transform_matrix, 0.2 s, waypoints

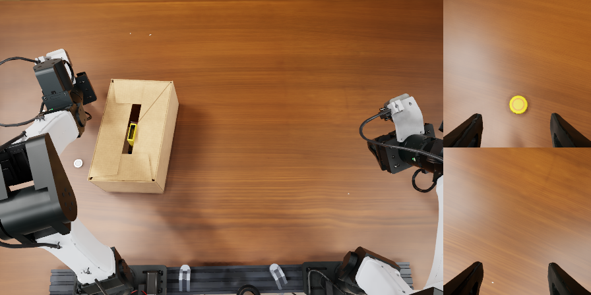R 269 -307 178, 46 18 -87, 35 -94 -1, 49. L 467 391 72, 69 27 -68, 35 -94 -1, 51. Camera 32 32 908, 30 -1 -95, -2 -100 0
right matrix: 0.813 0.351 0.464 0.269 0.299 -0.936 0.183 -0.307 0.499 -0.010 -0.867 0.178; gripper: 0.049
left matrix: 0.635 0.353 0.687 0.467 0.233 -0.935 0.266 0.391 0.737 -0.009 -0.676 0.072; gripper: 0.051

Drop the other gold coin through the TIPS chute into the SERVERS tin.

right matrix: 0.814 0.351 0.463 0.269 0.299 -0.936 0.184 -0.307 0.498 -0.012 -0.867 0.178; gripper: 0.050
left matrix: 0.645 0.362 0.673 0.461 0.252 -0.932 0.260 0.389 0.722 0.001 -0.692 0.059; gripper: 0.052
